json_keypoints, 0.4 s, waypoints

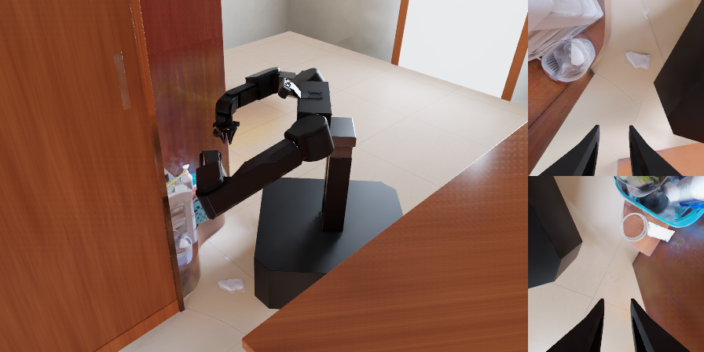R 463 -255 314, 0 1 -100, 95 -30 0, 25. L 475 134 286, 5 16 -99, -95 -29 -9, 28. Base. Camera 174 1504 1344, 6 -82 -56, -100 -7 0
{"right": {"points": [463.1, -255.6, 433.8, 441.1, -247.9, 313.9, 484.4, -261.6, 313.7]}, "left": {"points": [469.9, 115.0, 404.0, 452.3, 127.1, 283.5, 498.4, 141.0, 287.9]}, "base": [0.0, 0.0, 0.000]}

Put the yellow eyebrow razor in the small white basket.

{"right": {"points": [462.7, -243.4, 437.2, 441.0, -248.4, 317.0, 487.4, -242.5, 317.4]}, "left": {"points": [512.1, 49.4, 425.9, 495.9, 71.1, 306.4, 545.1, 63.9, 308.8]}, "base": [-0.2, 0.0, 0.000]}
